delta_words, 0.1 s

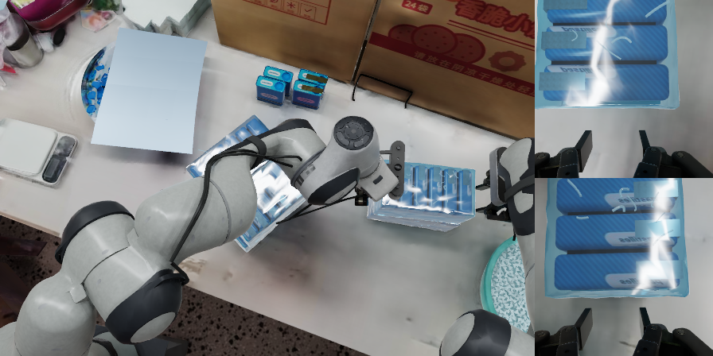R 518 1080 262, -26 97 3, 11 0 99, 53. L 237 1081 293, 25 97 -3, -10 -1 -99, 53. Camera 1237, 0 96 28, 100 0 0

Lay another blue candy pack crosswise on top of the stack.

R left 33 down 8 away 7 tipnear 1 ccw 1 tipleft 2 close 1 L right 39 down 2 near 3 tipright 2 open 1
